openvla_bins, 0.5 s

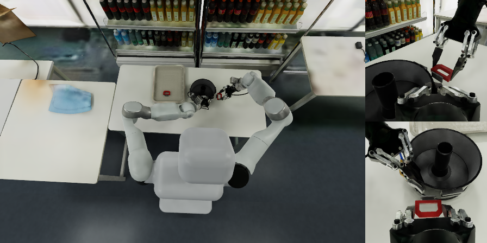R 277 -191 1362, -50 24 83, 9 -94 32, 56. L 223 -183 1354, 66 -36 66, 65 72 -25, 7. Camera 1303, -1 -32 -95

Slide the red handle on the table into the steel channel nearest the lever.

127 120 131 127 120 107 40 128 128 128 128 128 128 0
